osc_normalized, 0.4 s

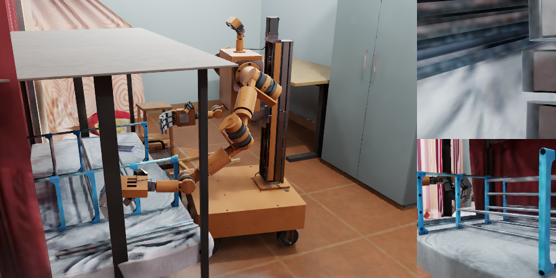R 321 -323 217, -5 99 12, -59 -12 80, 114, tips -131 -31 146, -225 -161 110, -204 -194 105, -174 -219 94. L 682 608 124, -3 -20 -98, 72 68 -15, 35, tips -135 61 127, -131 103 125, -106 129 125, -82 154 114. Base. Camera 591 2127 964, -17 -92 -34, -98 18 0

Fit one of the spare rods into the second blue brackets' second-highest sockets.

[0.000, 0.000, 0.000, 0.000, 0.000, 0.000, -0.99, 0.000, 0.000, 0.000, 0.000, 0.000, 0.000, 0.000, 0.000, 0.000, 0.000, 0.000, 0.000, -0.175, -0.065, -0.264, -0.042, 0.109, -0.101, 0.44, 0.000, 0.000, 0.000, 0.000, 0.000, 0.000, 0.000, 0.000, 0.000, 0.000, 0.000, 0.000, 0.000, 0.000, 0.000]
